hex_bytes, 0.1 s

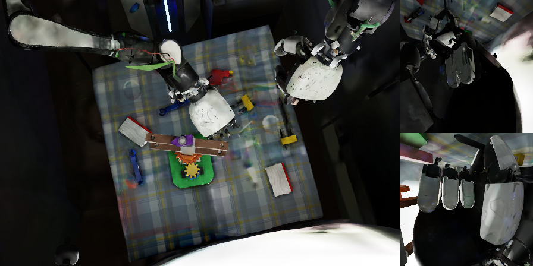R 58 1090 276, 63 70 33, -46 -1 89, 0, tips 40 86 67, 40 59 73, 22 77 8, 37 76 -6, 51 75 -20. L 165 863 327, -79 50 35, 2 59 -81, 20, tips 45 -92 67, 42 -45 68, 27 -70 9, 41 -69 -5, 55 -66 -17. Camera 1104, 0 98 20, 100 0 0

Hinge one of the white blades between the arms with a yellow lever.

7BE8137C6800800800FFF800800800800800800800800800800800800800800800800800800800800800B8D800800800800800800800800800800800800800800800
